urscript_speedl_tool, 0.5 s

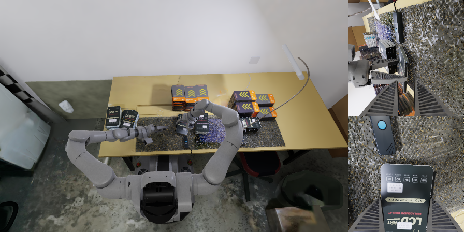R 90 1346 750, -27 95 17, -95 -29 9, 96. L -53 1292 686, 79 46 40, -51 86 4, 32. Camera 1379, 1 85 53, 100 -1 0

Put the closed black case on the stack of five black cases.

speedl(in_tool([0.000, 0.000, 0.000, 0.00, 0.00, 0.00]), a=5) # right
rq_move(68) # right
speedl(in_tool([0.029, 0.004, 0.043, 0.20, -0.07, -0.10]), a=5) # left
rq_move(187) # left
